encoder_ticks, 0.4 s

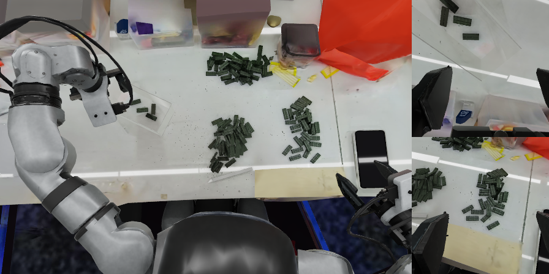R joints 21 -38 -69 -49 27 74 72, 168 -273 200, 73 34 -59, 40 -92 -3, 80. L joints -99 69 -92 53 18 -80 -57, 303 286 148, 6 6 -100, -38 93 3, 79. Camera 126 36 711, 17 2 -99, 9 -100 0
2288,1614,1260,1489,2356,2885,2872,80,920,2834,998,2648,2258,1142,1396,79

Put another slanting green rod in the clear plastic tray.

2288,1614,1260,1489,2356,2885,2872,80,883,2878,966,2561,2138,1166,1307,80
